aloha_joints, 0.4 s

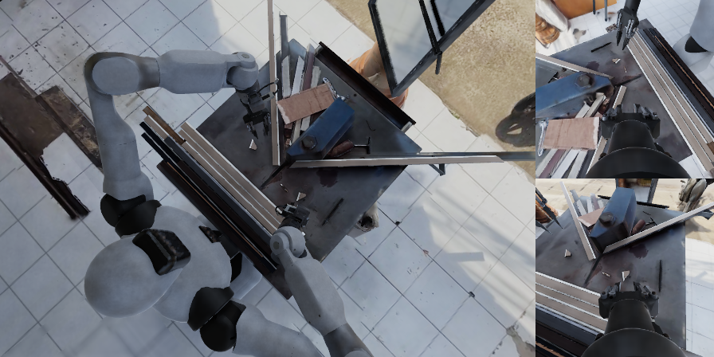R joints -124 -35 85 136 139 -18 50, 394 -110 68, 46 19 -86, 37 -93 0, 38. L joints 104 54 -54 -90 -63 -8 60, 464 171 122, -11 -38 -92, -94 33 -2, 35. Camera 222 -126 1219, 13 15 -98, 74 -67 0
[1.822, 0.948, -0.938, -1.577, -1.093, -0.147, 1.044, 0.39, -2.165, -0.611, 1.484, 2.374, 2.430, -0.317, 0.865, 0.43]

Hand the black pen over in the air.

[1.818, 0.942, -0.953, -1.633, -1.130, -0.121, 1.013, 0.38, -2.146, -0.550, 1.453, 2.354, 2.420, -0.343, 0.855, 0.45]
